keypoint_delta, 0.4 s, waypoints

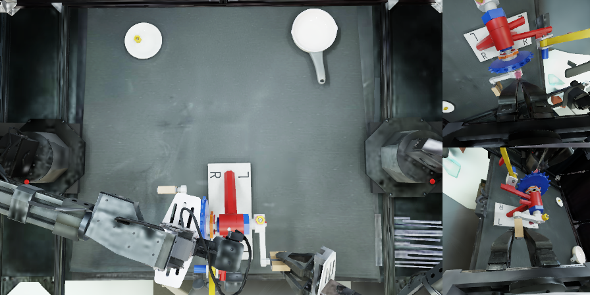R 120 675 -203, -77 58 27, -1 -43 90, 16. L -87 632 -133, 1 99 -13, -22 -13 -97, 0. Camera 832, -1 100 6, 100 1 0

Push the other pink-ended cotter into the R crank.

R500500500500497504500501496 L500477504497501502497501502
